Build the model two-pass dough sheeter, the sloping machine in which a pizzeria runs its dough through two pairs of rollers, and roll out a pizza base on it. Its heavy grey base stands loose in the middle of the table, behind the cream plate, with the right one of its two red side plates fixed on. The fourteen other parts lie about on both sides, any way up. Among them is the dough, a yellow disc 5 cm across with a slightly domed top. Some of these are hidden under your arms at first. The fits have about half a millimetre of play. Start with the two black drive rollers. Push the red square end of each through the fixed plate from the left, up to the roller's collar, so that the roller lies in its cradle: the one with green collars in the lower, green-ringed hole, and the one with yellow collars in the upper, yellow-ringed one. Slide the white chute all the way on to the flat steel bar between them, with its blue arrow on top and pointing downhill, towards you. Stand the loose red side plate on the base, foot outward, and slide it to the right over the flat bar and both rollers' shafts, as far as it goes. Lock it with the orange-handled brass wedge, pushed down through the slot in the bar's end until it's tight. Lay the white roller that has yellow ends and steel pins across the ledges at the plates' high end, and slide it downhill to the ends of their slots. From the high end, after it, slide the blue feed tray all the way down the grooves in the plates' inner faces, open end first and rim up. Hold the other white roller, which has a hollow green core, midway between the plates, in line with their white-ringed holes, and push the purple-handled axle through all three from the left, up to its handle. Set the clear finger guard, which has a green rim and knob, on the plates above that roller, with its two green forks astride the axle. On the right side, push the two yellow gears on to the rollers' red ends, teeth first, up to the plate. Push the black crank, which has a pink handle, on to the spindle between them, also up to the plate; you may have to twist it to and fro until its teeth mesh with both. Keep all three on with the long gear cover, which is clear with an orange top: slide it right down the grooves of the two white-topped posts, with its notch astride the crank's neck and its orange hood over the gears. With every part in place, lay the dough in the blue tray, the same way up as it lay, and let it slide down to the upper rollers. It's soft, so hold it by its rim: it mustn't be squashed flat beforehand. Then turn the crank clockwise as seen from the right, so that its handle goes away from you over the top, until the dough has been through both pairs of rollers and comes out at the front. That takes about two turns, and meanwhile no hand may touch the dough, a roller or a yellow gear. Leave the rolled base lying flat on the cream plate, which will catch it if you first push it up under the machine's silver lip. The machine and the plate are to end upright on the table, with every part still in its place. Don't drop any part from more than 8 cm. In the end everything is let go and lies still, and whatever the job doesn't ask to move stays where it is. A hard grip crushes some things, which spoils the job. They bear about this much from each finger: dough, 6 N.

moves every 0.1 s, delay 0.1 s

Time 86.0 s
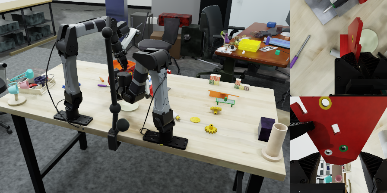C530 R458652564460511591512599493093 L476640569531595503537491408008

L502499501
L502499501
L502499501
L502499501
L502499501
L502499501
L502499501
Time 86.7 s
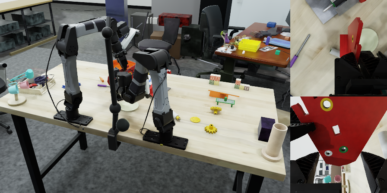C530 R458652564460511591512599493093 L476640569531595503537491408008

L502499501
L502499500
hold
hold
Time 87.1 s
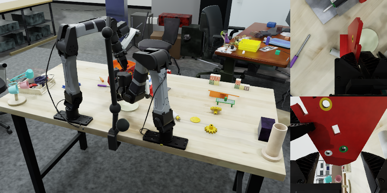C530 R458652564460511591511599493093 L476640569531595503537491408008

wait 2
L501500511499500500493
L503500521498499500493
L503496532499496501493
L499493538501493503493
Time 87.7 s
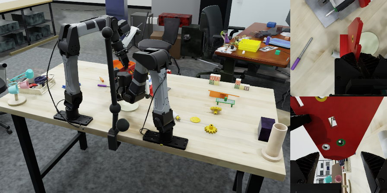C530 R458652564460511591511599493093 L478638574532595504539491408008

L499480544505484501493
L500469549509476500493
R506498502499505498500 L500480562510470498493
R511497504498510496500 L500497572510467497493
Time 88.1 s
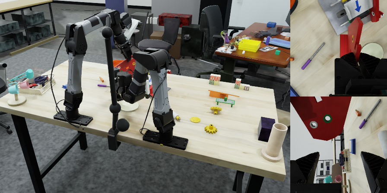C530 R458653564461512591512599492093 L482628589534592518553497416008

R520497505498516493500 L498529568507467497493
R526489507500521493500 L494550556505468498493
R534487509500527490500 L490563534501472499493
R540486510501531487500 L488567518499476500493
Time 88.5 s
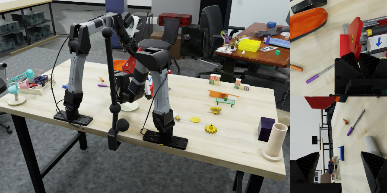C530 R464658564478524594524595481093 L487638609535586538575498434008

R542482511503532487500 L493551504499482501493
R543481510505532487500 L499534495500487502493
R539482508505528488500 L505519490501492502493
R535487506504525488500 L508514489501495502493
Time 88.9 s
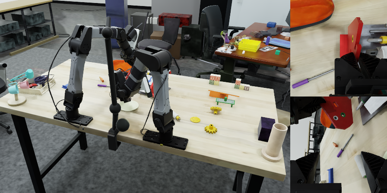C530 R475656567509525597533591474093 L490652609531586541583497444008

R528492504503520489500 L502512492500495503493
R523495504503517490500 L498512496501495503493
R516496503502512493500 L494511499501496504493
R510496502501508494500 L491511500500497504493
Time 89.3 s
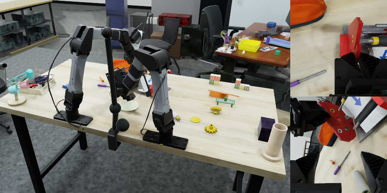C530 R481655568526521594537588470093 L493652607532585542584496445008

R507496502501505496500 L489511501500497504493
R504497502501504497500 L489511501500497505493
R503498502500503497500 L489511501500497505493
R502498502500503498500 L489510501500497504493
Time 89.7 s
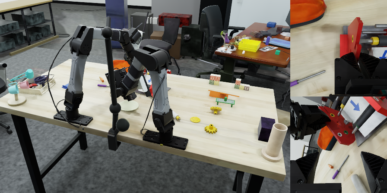C530 R483655567529520594537588470093 L493653607531585542584496446008

R502498502 L491509500500498504493
R501499501 L494505501
R501500501 L497501502
L498500501
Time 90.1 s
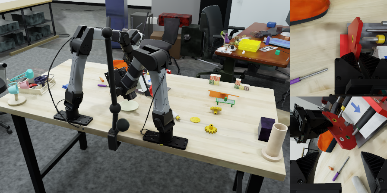C530 R483654568531519593538587469093 L491655607527586542585499447008

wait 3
L502502499
L504503498
L506504496
L508505495
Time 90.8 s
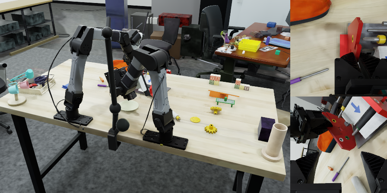C530 R483654568531520593538587469093 L491655607527586543585499448008

L509506494
L509507494
L509506495500501499493
L510504496
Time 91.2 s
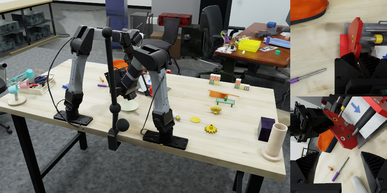C530 R483654568531520593538587469093 L493655605528586543585499447008

L508503497
L510502496499501499493
L511501497
L510500498
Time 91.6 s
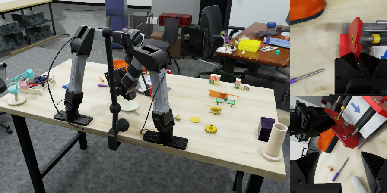C530 R483654568531520593538587469093 L494656604528586543585499447008

L511499498499501498493
L512496498500501497493
L513495497500502497493
L515496496500502497493
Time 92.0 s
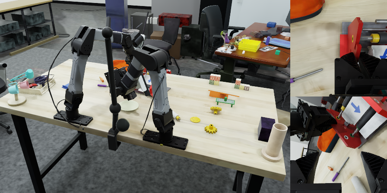C530 R483654568531520593538587469093 L495657604528586542585498447008

L516496495499502497493
L516496496499502496493
L515496497499502496493
L513496498499502497493
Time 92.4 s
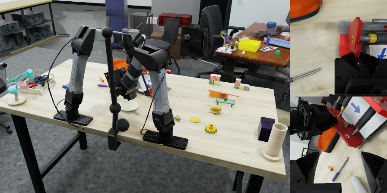C530 R483654568531520593538587469093 L496657603528586542585498447008

L513496498499502497493
L514496498500502497493
L513496498500502497493
L511496498499502497493
L507496499
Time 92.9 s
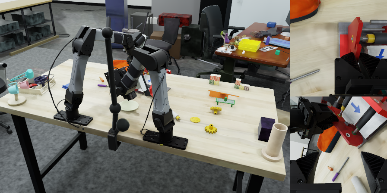C530 R483654568531520593538587469093 L497657603529586542584498446008

L507496499
L507496499500501497493
L506496499
L505497498500500498493
L504499498500500499493
L505500496
L506501494
L508499494
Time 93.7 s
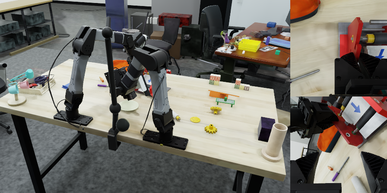C530 R483654568531520593538587469093 L497657603528586542584499446008

L509497494
L507497497
L506497496
L508498495
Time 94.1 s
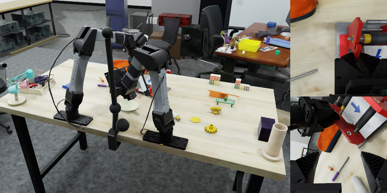C530 R483654568531520593538587469093 L499657602528586542584499446008

L509498493
L511498493
L510498493
L509497494
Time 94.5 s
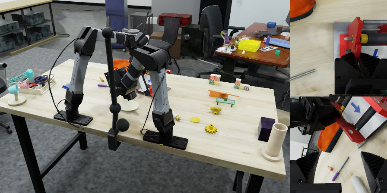C530 R483654568531520593538587469093 L501657600528586542584499446008

L509498494
L509497494
L508497495
L506497496
